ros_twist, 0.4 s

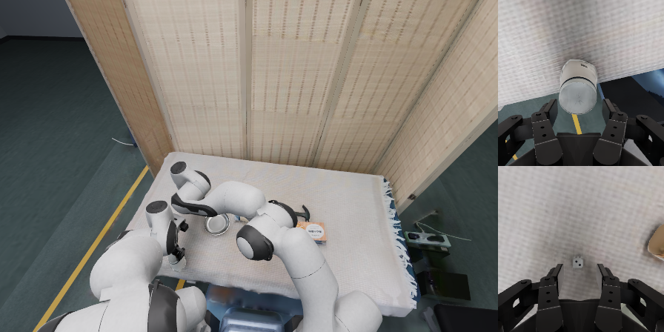R 544 319 66, 10 1 -99, 19 -98 1, 40. L 249 347 113, -16 6 -98, -37 -93 0, 55. Camera -59 -11 1091, 64 4 -76, 5 -100 -1

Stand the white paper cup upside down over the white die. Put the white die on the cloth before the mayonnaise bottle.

right_twist: {linear: {x: -0.001, y: 0.001, z: -0.081}, angular: {x: 0.00, y: 0.00, z: 0.00}}
right_gripper: {position: 0.040}
left_twist: {linear: {x: -0.001, y: 0.001, z: -0.067}, angular: {x: 0.00, y: 0.00, z: 0.00}}
left_gripper: {position: 0.055}
